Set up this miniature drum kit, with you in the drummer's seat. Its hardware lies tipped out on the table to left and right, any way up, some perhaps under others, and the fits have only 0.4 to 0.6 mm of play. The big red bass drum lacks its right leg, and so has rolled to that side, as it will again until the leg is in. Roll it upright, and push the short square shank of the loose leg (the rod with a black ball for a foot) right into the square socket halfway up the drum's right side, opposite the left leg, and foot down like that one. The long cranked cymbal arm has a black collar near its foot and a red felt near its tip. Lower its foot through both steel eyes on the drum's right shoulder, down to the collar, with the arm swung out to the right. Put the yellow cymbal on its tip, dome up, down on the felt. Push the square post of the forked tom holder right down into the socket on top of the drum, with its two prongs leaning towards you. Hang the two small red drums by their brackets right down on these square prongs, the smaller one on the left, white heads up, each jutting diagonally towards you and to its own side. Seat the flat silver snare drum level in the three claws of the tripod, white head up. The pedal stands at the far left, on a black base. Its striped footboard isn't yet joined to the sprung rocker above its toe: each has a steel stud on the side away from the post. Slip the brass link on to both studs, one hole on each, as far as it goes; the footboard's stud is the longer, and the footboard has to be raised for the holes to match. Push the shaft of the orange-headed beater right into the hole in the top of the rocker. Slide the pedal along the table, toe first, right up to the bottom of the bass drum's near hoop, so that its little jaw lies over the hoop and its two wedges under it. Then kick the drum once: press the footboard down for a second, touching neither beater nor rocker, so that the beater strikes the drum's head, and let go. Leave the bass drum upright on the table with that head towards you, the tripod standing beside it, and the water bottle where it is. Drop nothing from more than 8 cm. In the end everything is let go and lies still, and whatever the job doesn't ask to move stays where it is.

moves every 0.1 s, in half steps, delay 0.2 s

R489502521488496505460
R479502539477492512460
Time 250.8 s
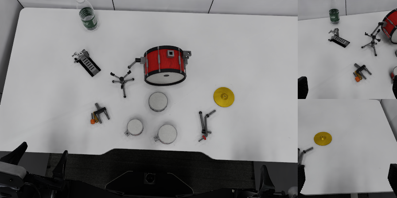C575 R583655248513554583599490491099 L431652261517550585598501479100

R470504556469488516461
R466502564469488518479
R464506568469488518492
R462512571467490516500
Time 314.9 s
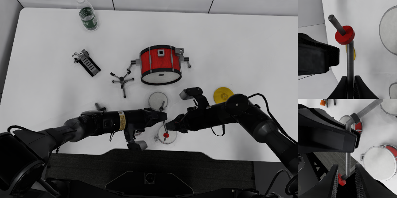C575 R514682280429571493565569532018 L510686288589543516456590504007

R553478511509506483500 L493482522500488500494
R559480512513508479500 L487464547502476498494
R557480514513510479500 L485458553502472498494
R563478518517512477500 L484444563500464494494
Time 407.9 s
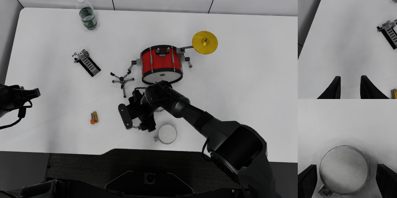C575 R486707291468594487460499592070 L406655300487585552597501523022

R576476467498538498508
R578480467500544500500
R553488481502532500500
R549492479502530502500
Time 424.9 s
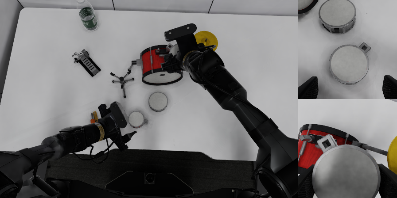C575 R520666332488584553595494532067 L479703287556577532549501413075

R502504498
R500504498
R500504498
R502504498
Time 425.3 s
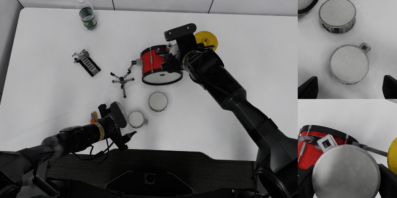C575 R520666333488583554595493531067 L479703287556577532549501413075

hold
R500502494
R497498492
R499498492
R499500492
R499500492
R500498494
R500498494
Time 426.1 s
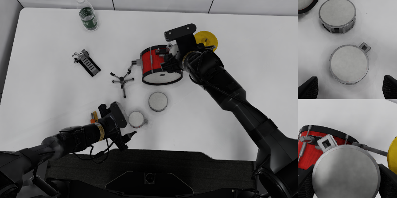C575 R520666333488583554595493531067 L479703287556577532549501413075

R500500494
R500498494
R500498494
R500500494
R500500494
R500500496
hold
R502496500
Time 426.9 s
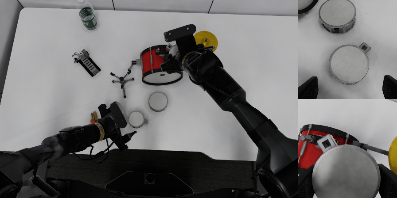C575 R520666332488584554595493531067 L479703287556577532549501413075

R502496500
R502496500
R502496502
R500496502
R500496502
R500496502
R500496502
R500496502
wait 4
R500502504
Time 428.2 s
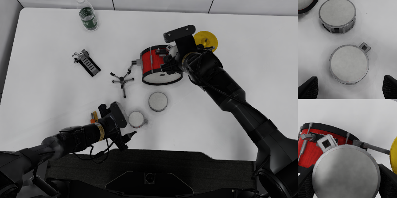C575 R520666332488584553595493532067 L479703287556577532549501413075

R503508508502500502490
R501508508
R499512508
R501518510
R499522510
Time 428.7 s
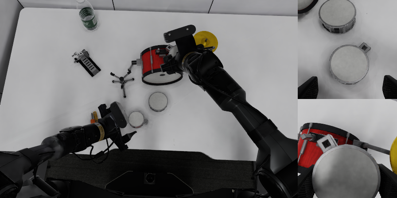C575 R520666332488584553595493532067 L479703287556577532549501413075

R499524512
R499526512
R499526512
R499522510
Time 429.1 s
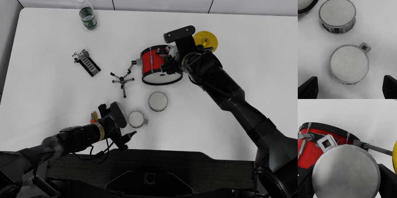C575 R520668332488584553595494532067 L479703287556577532549501413075

R501520508
R501518508
R501518508
R501518508
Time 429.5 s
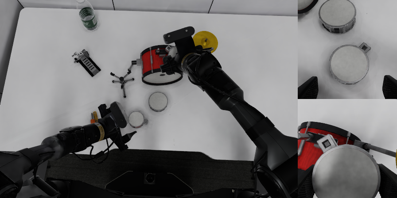C575 R520670333487584553595494532067 L479703287556577532549501413075

R501520510
R501520510
R501520508
R501520508
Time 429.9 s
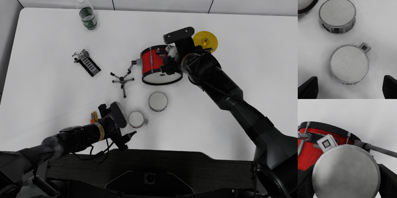C575 R520670333487584553595494532067 L479703287556577532549501413075

R501520508
R501518508
R501516508
R501516508
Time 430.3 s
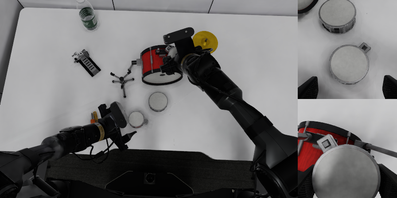C575 R520671333487584553595494532067 L479703287556577532549501413075

R501516508
R501516508
R500514506
R500500500
hold
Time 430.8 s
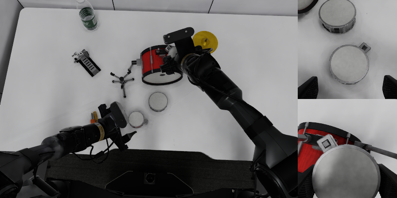C575 R520671334487583554595494532067 L479703287556577532549501413075

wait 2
R500502500500500500514
R500502500500500500509
R500502500500500500507
R500494500
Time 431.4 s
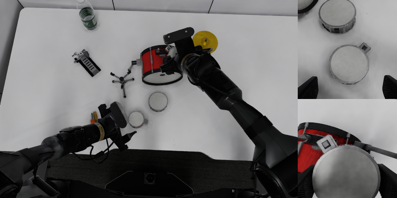C575 R520672334487583554595494532072 L479703287556577532549501413075

R500490502
R500492502
R501472488 L508510505
R502456474 L519522511
R502460476 L519516511
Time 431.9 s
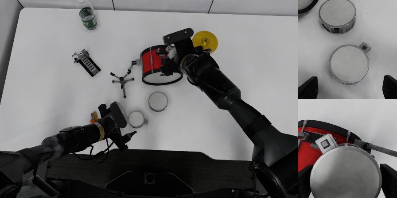C575 R520672333488584553595494532076 L479703286556577532549501413075

R502460472 L523512519
R502464472 L523510521
R504464472 L525510520
R503476480 L525510518
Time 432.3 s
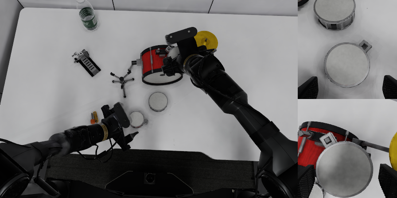C575 R521666331488583554595494532076 L481708287555578531549500413075

R499486486 L523508519
R497494490 L521506517
R497494492 L519504517
R497494492 L519504515
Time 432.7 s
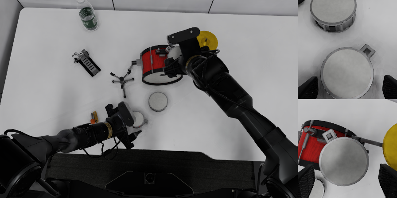C575 R521663329488583554595493531076 L484711288555578531549500413075

R497494492 L519504515
R498496494 L519504515504500496500
R498498496 L515500515
L513496513
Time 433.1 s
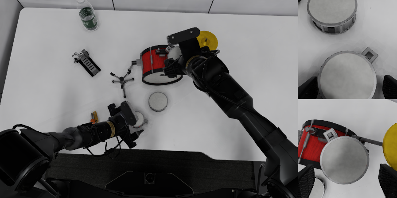C575 R521662328488583554595493531076 L485713289555578531549500413075

L511492511
L509492509
L509492509
L509492509
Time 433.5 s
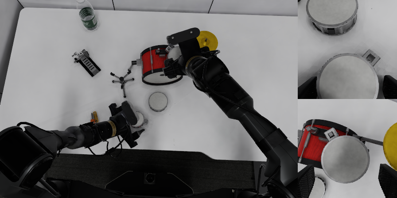C575 R521662328488583554595494532076 L486714290555577531549500413075

L507494508
L504496504
hold
hold
hold
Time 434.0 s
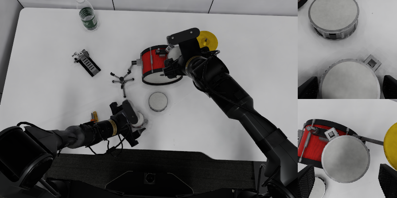C575 R521662328488583554595494532076 L487713291556576532549500413075

L500500500500498500460
L500500500500498500460
L500500500500500500460
L498500500500500500460
L498500500500500500460
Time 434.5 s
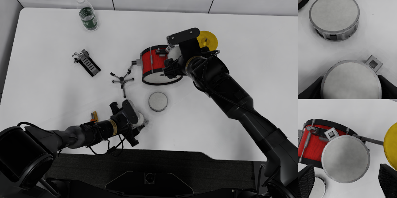C575 R521662328488583554595494532076 L487713291556576532550501413057

L498500500500500500460
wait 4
R525490490500502500500 L500482502
R553480481500506502500 L502464506498498502490
R569476476498508502500 L503452508498494502490
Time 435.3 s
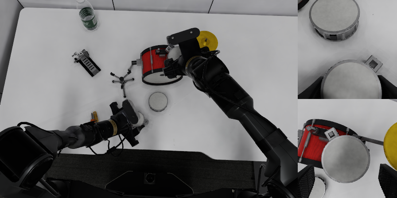C575 R521662327488583554595494531076 L487713291556576532550500413057

R579474475498510502500 L503450522498488506490
R578474471498508502500 L508454530501484508490
R574478469498508502500 L508458534501480510490
R572480465500508502500 L508458538501476510490
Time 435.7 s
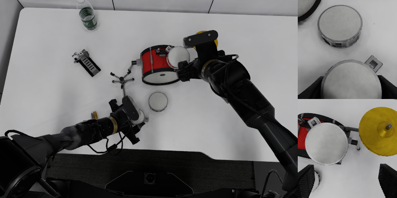C575 R532658323488583554596496527076 L487707293553578533553500415057

R574482461500508502500 L507456542503472510490
R572484461500508502500 L507456542503470510490
R569486455500508502500 L505452542505468508490
R567488452500508502500 L503446542506468506490
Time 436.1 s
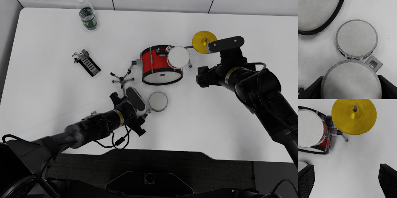C575 R544654316489583555597498523076 L489701299544580540562504422057

R563490450498508502500 L501444540508468505490
R561492446500508502500 L500440538510468503490
R560496442500508504500 L498438534510466499490
R556498442500508504500 L498436534512468499490
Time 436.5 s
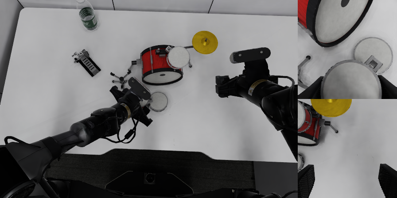C575 R555651308491583556598499518076 L490694306534581549574509434057

R554502438500508504500 L496434532512468497490
R550504435500508504500 L496430530514468497490
R548506435500508502500 L494430526514468497490
R529504460 L494422528516464493490
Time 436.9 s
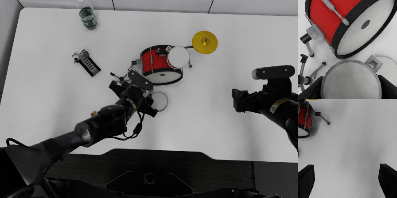C575 R564650297491582557599502513076 L491686311525578558584512448057

R515504483 L492414533517460491490
R506502498 L498412538517456489490
R504502500 L503418544517454489490
L513434547517454489490
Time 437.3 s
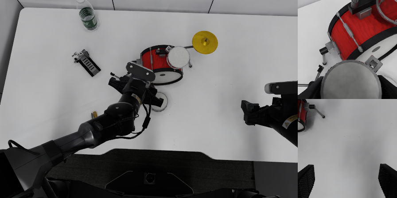C575 R569650291492582557599503510076 L491675316517572567593511465057

L517450547515456491490
L510466533512468495490
L508472530512472495490
L508476528512472495490
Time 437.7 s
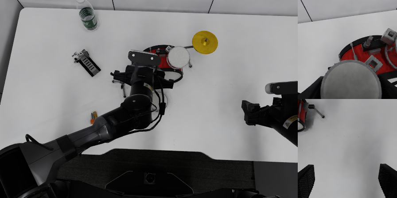C575 R569650291492582557599502510076 L495665324505565575599507488057

L510476527512472493490
L505480518510480495490
L501484514508484497490
L501488514508484497490
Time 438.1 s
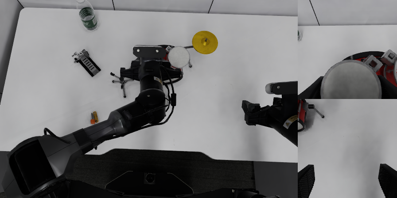C575 R569650291492582557599502510076 L498663328497562578600503501057

L501490516508484497490
L499490510508488497490
L496494506506490500490
L496498506506492500490
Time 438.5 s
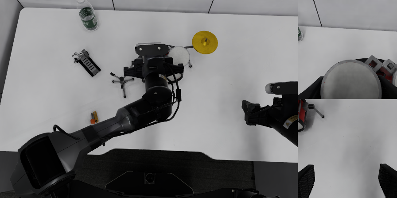C575 R569650291492582557599502510076 L499664331493560580600501508057

L494500506506492502490
L494496504504494502490
L494492502504496502490
L494488502
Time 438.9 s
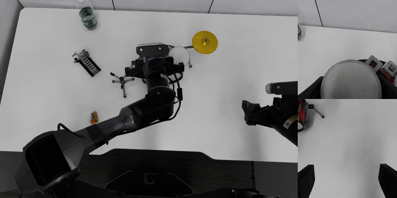C575 R569650291492582557599502510076 L499665332492559580600500510057

L494488502
L494488502
L494488502
L494488500
L496492500
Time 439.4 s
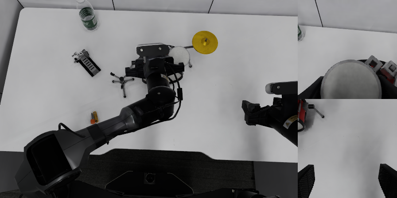C575 R569650291492582557599502510076 L499665332492559580599500510057

L498496498
hold
hold
hold
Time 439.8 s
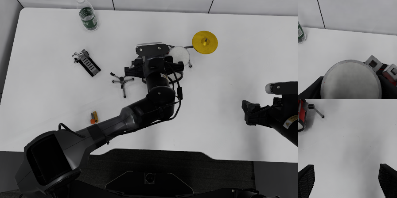C575 R569650291492582557599502510076 L498664332490558581599501512057

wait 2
L500500496504502502490
L500502494506504504490
L500504494506504502490
L498504496
hold
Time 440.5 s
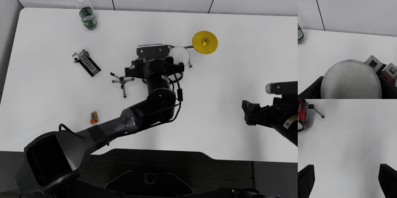C575 R569650291492582557599502510076 L499664332490556582599502511057

hold
L504502498
L504502498
hold
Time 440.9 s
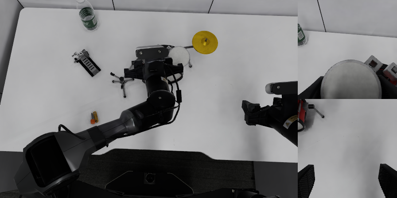C575 R569650291492582557599502510076 L498664331490555583599502511057

hold
hold
hold
hold
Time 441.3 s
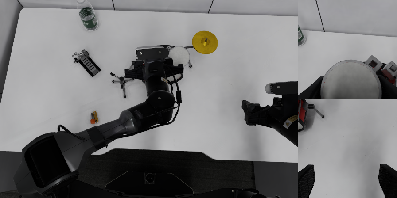C575 R569650291492582557599502510076 L499665331491555583600501510057

L500502500
hold
L500504500
L500506502
L500506502
L500508502
L500508504
L500510504
